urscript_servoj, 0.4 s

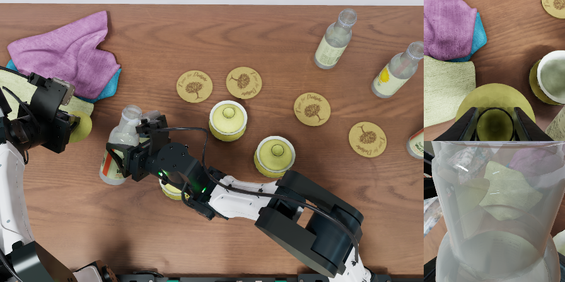R joints 58 120 60 47 -1 38, 300 222 130, 51 83 -23, 60 -53 -60, 61. L joints 26 83 63 -44 31 45, 338 325 174, 56 -29 -77, -43 -90 2, 27. Camera 23 45 913, 34 -2 -94, 0 -100 2
servoj([1.0106, 2.0863, 1.0425, 0.8185, -0.0221, 0.6703]) # right
rq_move(84) # right
servoj([0.4604, 1.4529, 1.0987, -0.7667, 0.5421, 0.7797]) # left
rq_move(179) # left

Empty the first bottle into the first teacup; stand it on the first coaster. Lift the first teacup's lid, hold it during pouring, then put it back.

servoj([1.0416, 2.1066, 1.0431, 0.8495, -0.0057, 0.7094]) # right
rq_move(118) # right
servoj([0.4747, 1.4622, 1.1483, -0.7884, 0.5886, 0.8013]) # left
rq_move(212) # left
